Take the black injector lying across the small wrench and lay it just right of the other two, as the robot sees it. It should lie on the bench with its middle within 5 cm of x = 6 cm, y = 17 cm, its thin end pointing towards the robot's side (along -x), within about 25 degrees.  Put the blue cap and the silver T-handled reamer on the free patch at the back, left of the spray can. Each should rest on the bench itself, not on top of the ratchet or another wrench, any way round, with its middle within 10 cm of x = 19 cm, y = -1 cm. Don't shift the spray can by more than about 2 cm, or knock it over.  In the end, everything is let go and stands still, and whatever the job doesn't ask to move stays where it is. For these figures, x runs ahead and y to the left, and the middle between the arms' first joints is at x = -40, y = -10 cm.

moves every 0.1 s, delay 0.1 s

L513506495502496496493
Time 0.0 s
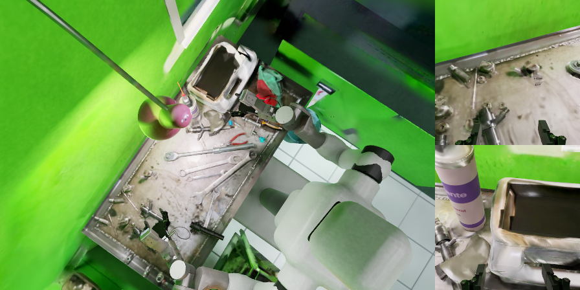C585 R514764316428559536544499590070e626756258 L432765200449559562577501563070e537754128

L525512490503492492493
L526513490503493492500
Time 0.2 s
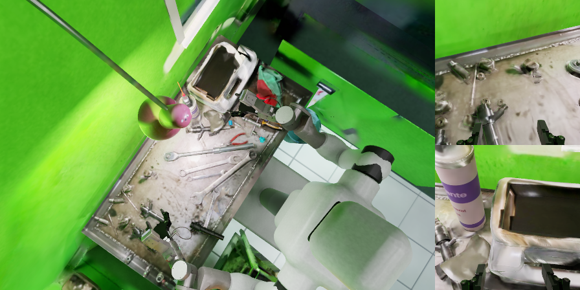C585 R514764316428559536544499590070e626756258 L435766198448560561575498566066e540754129

L526512490503493492493
L530514487504491491493
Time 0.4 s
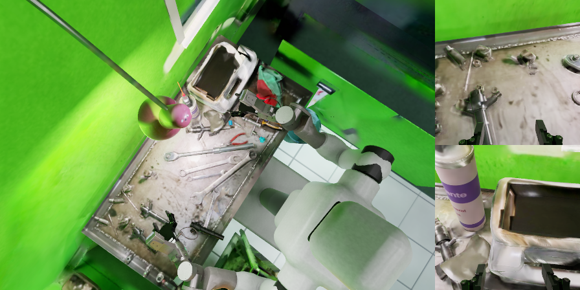C585 R514764316428559536544499590070e626756258 L440769196449562560571492570063e546755130

L526512490504492493500
L526513489503492492493
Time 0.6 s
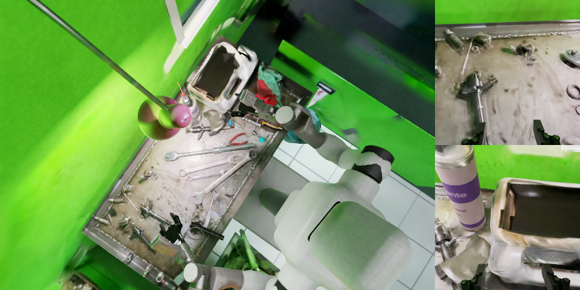C585 R514764316428559536544499590070e626756258 L447772193449563558565485574058e554755133

L530514488504491491494
L526513490503492492500
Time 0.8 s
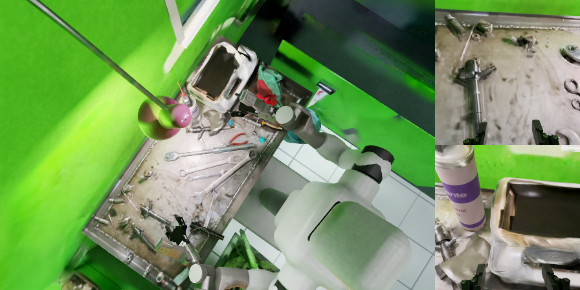C585 R514764316428559536544499590070e626756258 L452774191449565556560480578053e561755135

L527513489503492492495
L527511489504492492495e531490504
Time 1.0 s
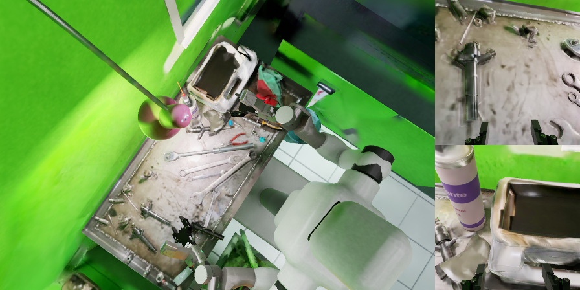C585 R514764316428559536544499590070e626756258 L457777189450567555554475580051e567753137

L526512489503492492500e528489501
L515508492501496495500
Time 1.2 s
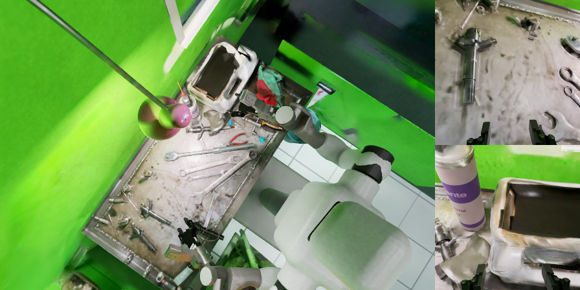C585 R514764316428559536544499590070e626756258 L462779187450568554548470582048e572752138

L513505495501497496500
L513505494501496496500
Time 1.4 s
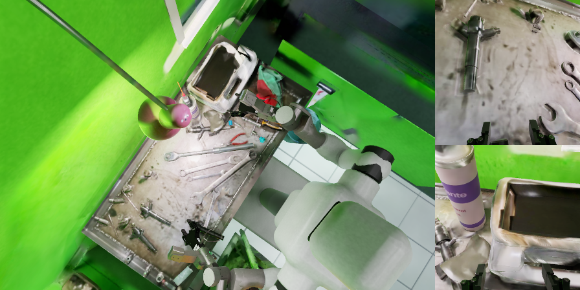C585 R514764316428559536544499590070e626756258 L465780186451569553546469583048e575750139

L514505494502496496500
L511504495502497497500e511492491
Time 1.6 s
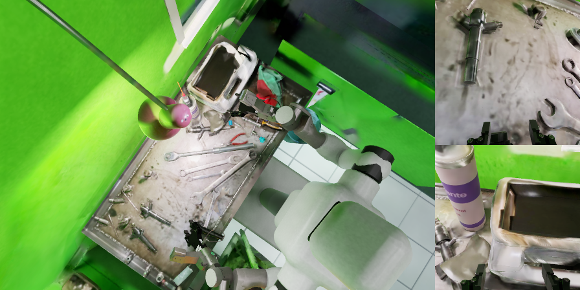C585 R514764316428559536544499590070e626756258 L467781185451570553543467584048e577750139

L509503496501497498500e508492487
L508504496499498498500
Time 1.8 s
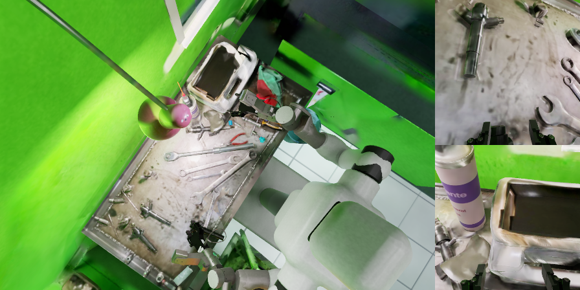C585 R514764316428559536544499590070e626756258 L468781185451570553540465584048e579748138

L507503499
L507502498501499498500
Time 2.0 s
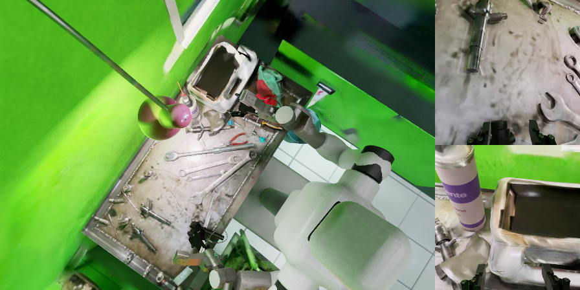C585 R514764316428559536544499590070e626756258 L470782184451570552539465585048e580747136

L507502498501498498500e502492480
L506502496e500490471
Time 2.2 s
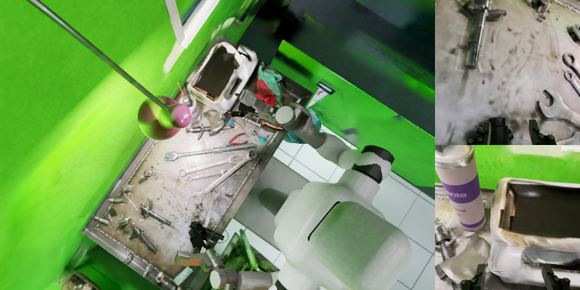C585 R514764316428559536544499590070e626756258 L471782184451570553537461585048e581745133

L506503497
L504501499
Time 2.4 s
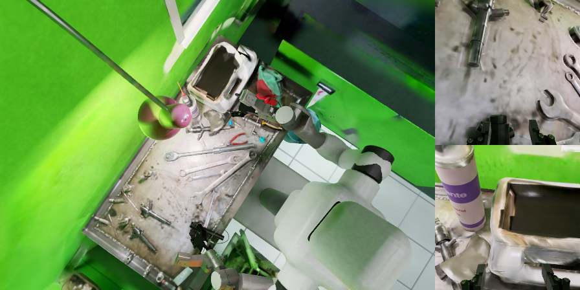C585 R514764316428559536544499590070e626756258 L472783183452570552537462585048e581744129

L501499501
L501499501
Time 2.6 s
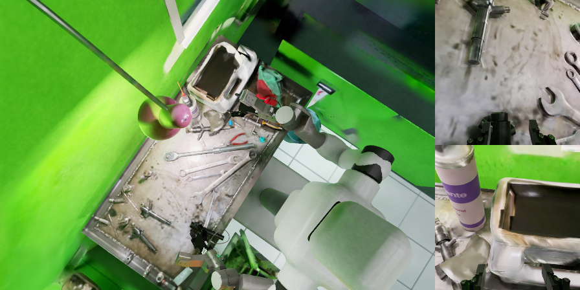C585 R514764316428559536544499590070e626756258 L472783183452570552537462585048e581743128

Le500502506
Le502504511
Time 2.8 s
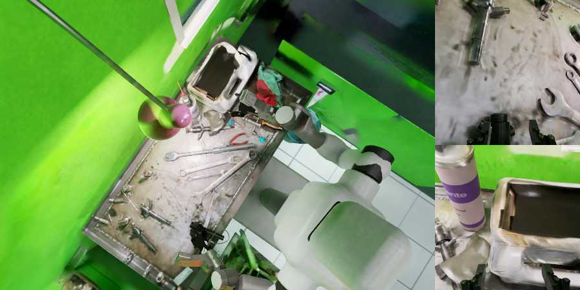C585 R514764316428559536544499590070e626756258 L472783183452571552537463585048e580743126

Le502505514
Le502505514
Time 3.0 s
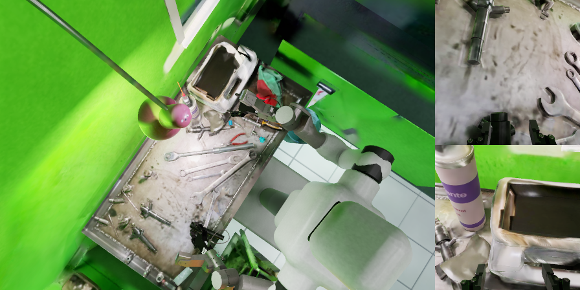C585 R514764316428559536544499590070e626756258 L472783183452571552537463585048e581742124

Le502505514
L512507494499500502492
L524514489498500504492
L524516489497500501495e510462458
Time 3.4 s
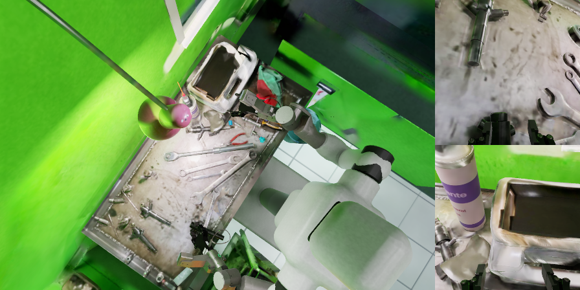C585 R514764316428559536544499590070e626756258 L473784182449568552539464585043e583738121

L517515493e501475471
L511515495497501500500
